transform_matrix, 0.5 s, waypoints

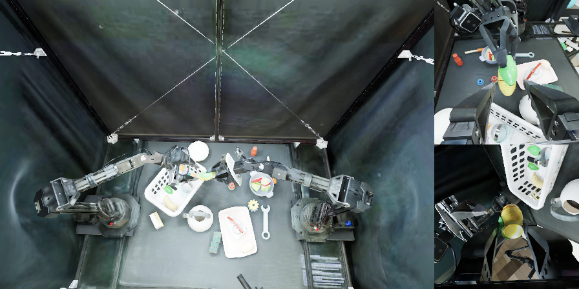R 123 20 283, 1 87 -49, -44 -44 -78, 35. L 123 79 300, -6 -88 -46, -100 4 6, 43. Camera -228 1 1248, 45 0 -89, 2 -100 1
right matrix: 0.897 -0.443 0.005 0.123 -0.222 -0.439 0.871 0.020 -0.383 -0.782 -0.492 0.283; gripper: 0.035
left matrix: 0.033 -0.997 -0.064 0.123 -0.466 0.041 -0.884 0.079 0.884 0.059 -0.463 0.300; gripper: 0.043

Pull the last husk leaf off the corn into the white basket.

right matrix: 0.897 -0.443 0.003 0.123 -0.220 -0.439 0.871 0.020 -0.384 -0.782 -0.491 0.283; gripper: 0.000
left matrix: 0.047 -0.999 -0.003 0.120 -0.460 -0.019 -0.888 0.058 0.887 0.043 -0.460 0.298
